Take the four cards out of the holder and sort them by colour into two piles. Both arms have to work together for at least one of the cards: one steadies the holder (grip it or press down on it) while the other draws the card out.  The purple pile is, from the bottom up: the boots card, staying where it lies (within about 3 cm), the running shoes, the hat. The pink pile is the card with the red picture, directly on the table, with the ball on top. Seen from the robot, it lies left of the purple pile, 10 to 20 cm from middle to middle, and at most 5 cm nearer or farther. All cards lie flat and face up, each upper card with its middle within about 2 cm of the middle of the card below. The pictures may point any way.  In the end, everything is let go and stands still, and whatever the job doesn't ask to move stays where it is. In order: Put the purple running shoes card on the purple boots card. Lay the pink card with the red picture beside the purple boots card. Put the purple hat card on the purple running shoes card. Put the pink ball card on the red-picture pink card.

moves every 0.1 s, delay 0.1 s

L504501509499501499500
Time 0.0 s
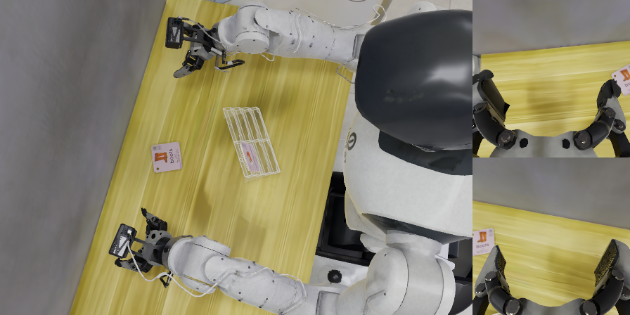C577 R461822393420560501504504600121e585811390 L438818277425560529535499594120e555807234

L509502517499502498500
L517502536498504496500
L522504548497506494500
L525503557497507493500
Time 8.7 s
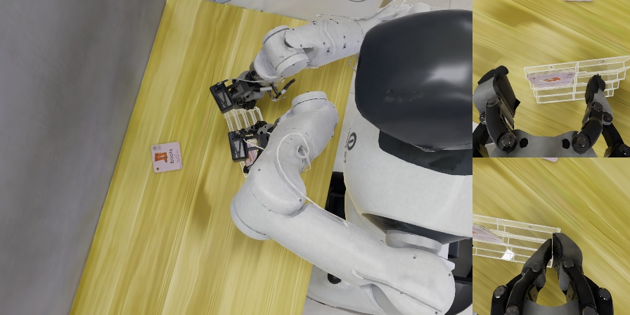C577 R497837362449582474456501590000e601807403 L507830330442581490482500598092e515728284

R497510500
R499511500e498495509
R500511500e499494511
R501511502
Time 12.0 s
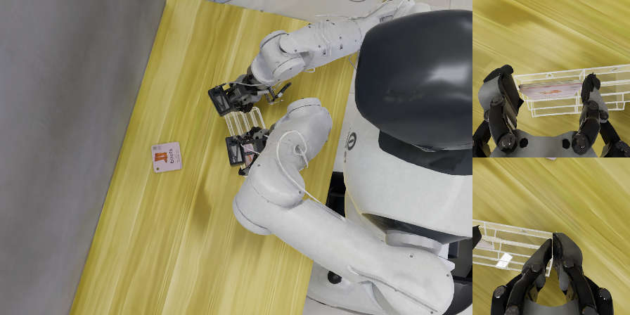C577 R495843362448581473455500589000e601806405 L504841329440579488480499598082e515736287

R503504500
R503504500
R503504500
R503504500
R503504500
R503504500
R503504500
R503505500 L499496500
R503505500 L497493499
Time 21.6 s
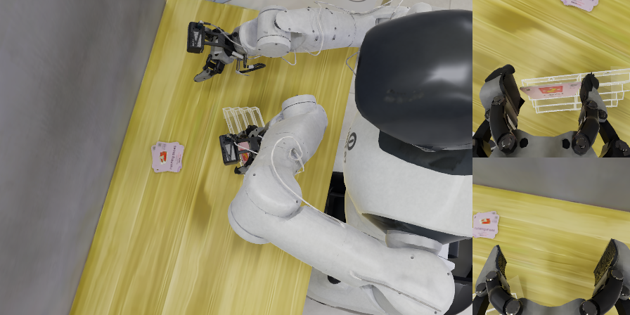C577 R474823391421562500503504600119e598807402 L501833328444582489481500598079e513730281

L490478498503500491500
L494487499502500495500
L497495500
Le502496503
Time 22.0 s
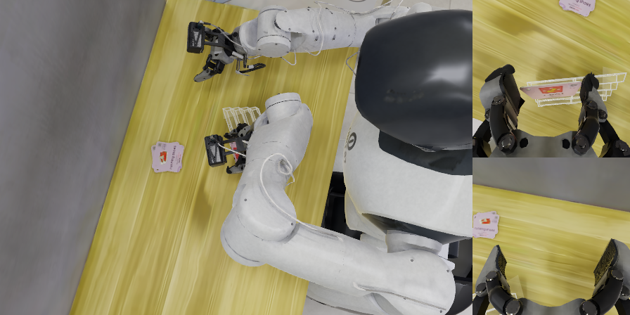C577 R474823391421562500503504600119e598807402 L498827327451587492481498598079e510724273

Le502496503
hold
hold
hold
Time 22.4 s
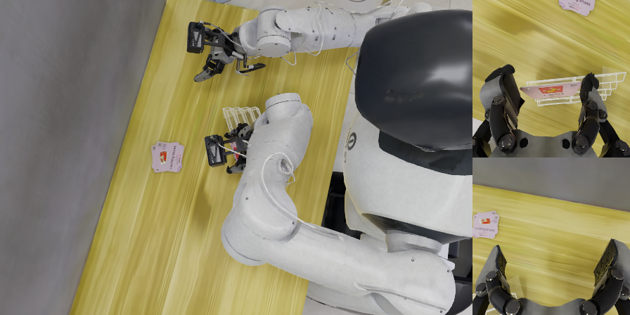C577 R474823391421562500503504600119e598807402 L498827328452587492481498598079e510723272

L496491497499500498500
L491482494499501497500
L472479486501503495500
L459482478502505494500e496481459
L451500471501503495500e495491463
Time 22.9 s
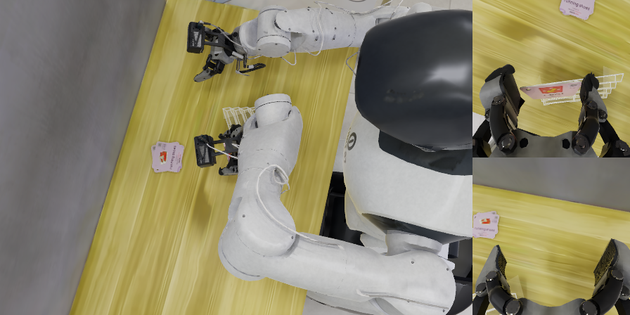C577 R474823391421562500503504600119e598807402 L492821324457590494486500599079e509720265

L448514470500504498500
L452530470500504497500
L456537471500503497500e496511494
L458540473499503498500e499507508
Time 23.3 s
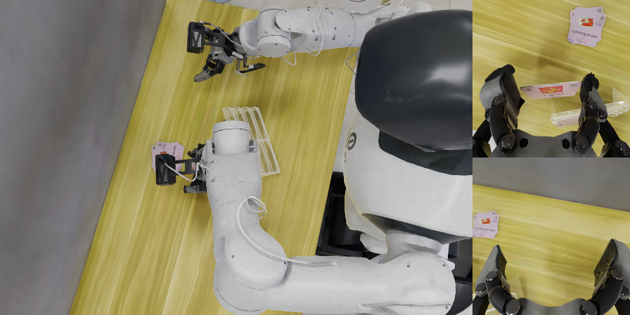C577 R474823391421562500503504600119e598807402 L472828314460592499494499600079e506722253

L454537474498505499500
L456539476499505498500
L458542476499504497500
L467538481499504496500
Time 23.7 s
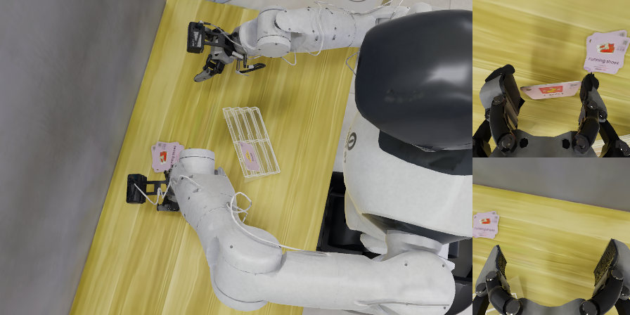C577 R474823391421562500503504600119e598807402 L455843306463593502502499600079e505728256

L473532485499503496500
L482524490499502497500
L487519493499501498500
L490517497
